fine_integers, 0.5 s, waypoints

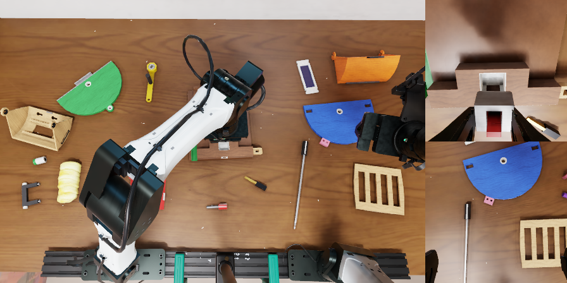R 258 -297 264, 43 -7 -90, -16 -99 0, 91. L 310 5 99, 2 -4 -100, 4 -100 4, 26. Camera 63 34 786, 32 0 -95, 1 -100 0
25791,-29696,26380,30146,-2485,6992,9100,30988,529,9949,31048,694,357,2587

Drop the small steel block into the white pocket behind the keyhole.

25801,-29701,26373,30143,-2485,6996,9100,30243,613,7365,31414,936,-179,1385
